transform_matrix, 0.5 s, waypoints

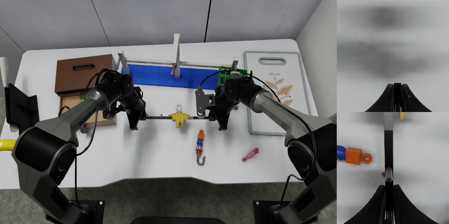R 316 -122 74, -1 24 -97, 100 2 0, 7. L 316 120 87, -1 -16 -99, 100 -2 0, 7. Camera 3 -5 844, 40 4 -92, 0 -100 -4
right matrix: -0.017 1.000 -0.005 0.316 0.971 0.018 0.240 -0.122 0.240 -0.001 -0.971 0.074; gripper: 0.007
left matrix: 0.018 1.000 -0.007 0.316 0.986 -0.019 -0.164 0.120 -0.164 -0.004 -0.987 0.087; gripper: 0.007

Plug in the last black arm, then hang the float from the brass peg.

right matrix: -0.011 1.000 -0.009 0.316 0.972 0.013 0.233 -0.115 0.233 -0.006 -0.972 0.075; gripper: 0.000
left matrix: 0.019 1.000 -0.005 0.316 0.986 -0.020 -0.165 0.120 -0.165 -0.002 -0.986 0.086; gripper: 0.000
